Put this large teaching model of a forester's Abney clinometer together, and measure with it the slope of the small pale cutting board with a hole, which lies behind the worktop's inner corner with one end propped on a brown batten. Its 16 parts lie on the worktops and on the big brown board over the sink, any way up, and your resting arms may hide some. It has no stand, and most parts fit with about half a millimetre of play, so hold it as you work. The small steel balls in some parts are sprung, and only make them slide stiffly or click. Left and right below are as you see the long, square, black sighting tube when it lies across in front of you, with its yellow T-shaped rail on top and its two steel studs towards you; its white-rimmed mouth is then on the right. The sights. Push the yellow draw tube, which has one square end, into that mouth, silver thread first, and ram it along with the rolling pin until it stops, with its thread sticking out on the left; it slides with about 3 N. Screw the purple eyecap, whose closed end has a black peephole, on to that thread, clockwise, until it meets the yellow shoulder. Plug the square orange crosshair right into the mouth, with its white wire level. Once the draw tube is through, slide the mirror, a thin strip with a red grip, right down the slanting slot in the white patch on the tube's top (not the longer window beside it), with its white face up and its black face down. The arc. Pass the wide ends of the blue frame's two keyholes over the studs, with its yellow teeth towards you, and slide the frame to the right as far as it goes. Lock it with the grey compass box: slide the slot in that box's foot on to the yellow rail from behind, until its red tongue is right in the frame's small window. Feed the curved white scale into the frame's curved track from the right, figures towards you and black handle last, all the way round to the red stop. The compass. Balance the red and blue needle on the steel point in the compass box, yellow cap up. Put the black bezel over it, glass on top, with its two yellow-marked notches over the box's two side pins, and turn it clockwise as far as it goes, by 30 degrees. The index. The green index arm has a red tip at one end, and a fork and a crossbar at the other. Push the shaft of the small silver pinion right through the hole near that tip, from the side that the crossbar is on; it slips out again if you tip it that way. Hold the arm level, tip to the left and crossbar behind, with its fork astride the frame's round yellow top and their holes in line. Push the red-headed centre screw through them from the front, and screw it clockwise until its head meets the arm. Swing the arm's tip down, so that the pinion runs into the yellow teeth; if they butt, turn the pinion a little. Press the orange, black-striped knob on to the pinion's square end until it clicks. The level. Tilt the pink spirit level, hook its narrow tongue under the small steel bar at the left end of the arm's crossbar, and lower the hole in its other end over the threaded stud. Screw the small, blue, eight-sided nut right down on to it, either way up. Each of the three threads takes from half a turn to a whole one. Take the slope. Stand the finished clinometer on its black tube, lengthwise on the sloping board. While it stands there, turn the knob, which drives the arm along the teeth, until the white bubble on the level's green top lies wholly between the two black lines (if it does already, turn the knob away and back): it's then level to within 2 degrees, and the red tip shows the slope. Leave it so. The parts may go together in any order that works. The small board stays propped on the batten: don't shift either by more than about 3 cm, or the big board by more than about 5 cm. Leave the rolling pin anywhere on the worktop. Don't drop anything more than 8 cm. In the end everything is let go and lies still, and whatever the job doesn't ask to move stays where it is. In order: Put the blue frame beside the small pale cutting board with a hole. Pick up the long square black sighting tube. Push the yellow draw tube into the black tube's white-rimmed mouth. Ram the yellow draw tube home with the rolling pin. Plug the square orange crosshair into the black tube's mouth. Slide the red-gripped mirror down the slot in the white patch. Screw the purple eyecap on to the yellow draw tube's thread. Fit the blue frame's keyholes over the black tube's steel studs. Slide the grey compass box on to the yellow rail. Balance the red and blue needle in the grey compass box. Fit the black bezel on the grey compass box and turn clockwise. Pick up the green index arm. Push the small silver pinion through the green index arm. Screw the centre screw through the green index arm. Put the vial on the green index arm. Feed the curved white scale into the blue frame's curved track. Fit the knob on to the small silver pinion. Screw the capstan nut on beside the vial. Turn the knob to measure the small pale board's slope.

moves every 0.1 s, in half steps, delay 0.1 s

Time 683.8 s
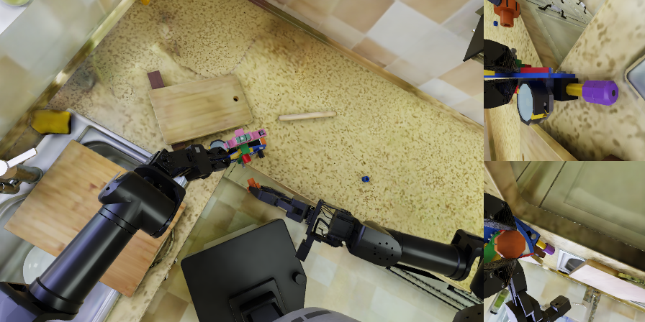C576 R531683267417536542453414481037e660626210 L515682289565571526462500593006e441606198

R497506498499498502490 L498506499
R497508498 L498506499
R498508499 L498506499
R496508495 L498506499
